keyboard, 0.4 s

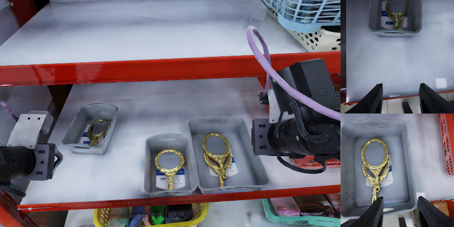R 197 367 326, 2 76 65, 100 0 -4, 34. L -276 398 305, 4 75 66, 100 0 -6, 36. Camera 567, -1 66 75, 100 2 0

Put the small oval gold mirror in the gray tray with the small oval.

L> f1 x1
